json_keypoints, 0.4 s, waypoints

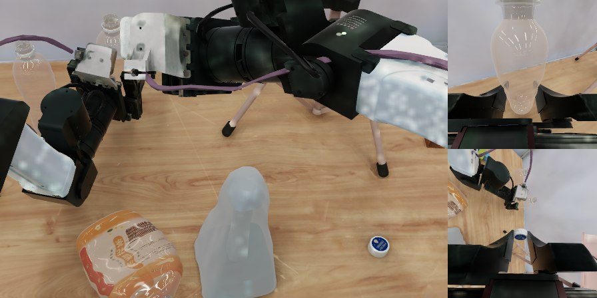R 373 14 306, 56 70 -45, 66 -4 75, 29. L 570 130 113, 94 -32 13, -32 -95 -6, 58. Camera -121 1 707, 65 -5 -76, -7 -100 0
{"right": {"points": [305.5, -69.7, 360.0, 356.4, 15.0, 287.7, 388.8, 12.9, 324.8]}, "left": {"points": [457.6, 169.0, 97.9, 557.6, 93.2, 111.0, 582.5, 166.8, 115.3]}}

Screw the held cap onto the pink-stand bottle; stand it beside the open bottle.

{"right": {"points": [305.5, -69.6, 360.3, 366.0, 14.4, 298.8, 379.2, 13.5, 313.8]}, "left": {"points": [425.7, 191.1, 150.1, 523.4, 120.8, 166.2, 533.7, 149.5, 187.0]}}
